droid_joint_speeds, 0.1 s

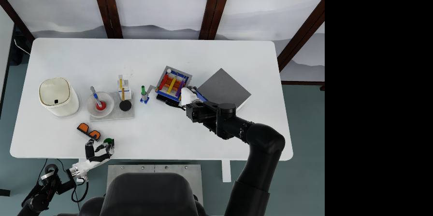R joints 95 -21 -35 77 -126 15 2, 495 -210 110, 6 -53 -85, 43 78 -45, 21, tips -55 127 176, -62 173 194, -61 125 142, -81 131 131, -100 135 121. L joints 12 34 -66 -98 -96 31 20, 339 188 89, 91 -3 -40, -16 -94 -30, 64, tips 43 97 194, 49 185 206, 49 121 147, 71 121 140, 92 120 134. Camera 59 -41 1165, 36 -1 -93, 0 -100 1

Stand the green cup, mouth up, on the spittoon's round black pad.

[0.00, 0.00, 0.00, 0.00, 0.00, 0.00, 0.00, 0.71, 0.000, 0.000, 0.000, 0.000, 0.000, 0.000, 0.000, 0.000, 0.000, 0.000, 0.000, 0.000, 0.000, 0.000, 0.000, 0.20, -0.38, -0.04, 0.14, -0.46, -0.02, 0.10, 0.30, 0.000, 0.000, 0.000, 0.000, 0.000, 0.000, 0.000, 0.000, 0.000, 0.000, 0.000, 0.000, 0.000, 0.000, 0.000]
